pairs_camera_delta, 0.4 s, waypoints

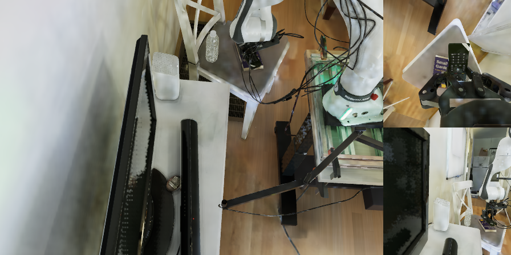R 279 -356 1652, 0 44 90, -92 36 -17, 54. Camera 1296, 1 -46 -89

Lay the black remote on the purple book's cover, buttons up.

position x=+25 y=-53 z=+72 rotation rx=-1.6 ry=+4.6 rz=+10.1 grip=-40
